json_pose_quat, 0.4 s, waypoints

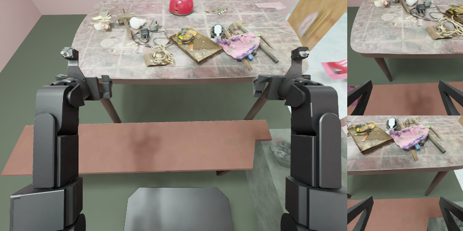R 566 -287 144, 82 0 -58, 0 -100 0, 99. L 564 287 142, 81 -1 -58, -1 -100 0, 99. Base. Camera 219 26 529, 49 0 -87, 1 -100 0
{"right": {"position": [0.566, -0.287, 0.144], "rotation": [0.001, -0.888, 0.001, -0.460], "gripper": 0.099}, "left": {"position": [0.564, 0.287, 0.142], "rotation": [0.003, 0.889, -0.002, 0.457], "gripper": 0.099}, "base": [0.000, 0.000, 0.000]}

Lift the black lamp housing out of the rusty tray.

{"right": {"rotation": [0.001, -0.888, 0.001, -0.459]}, "left": {"rotation": [0.004, 0.890, -0.002, 0.457]}, "base": [0.021, 0.000, 0.002]}
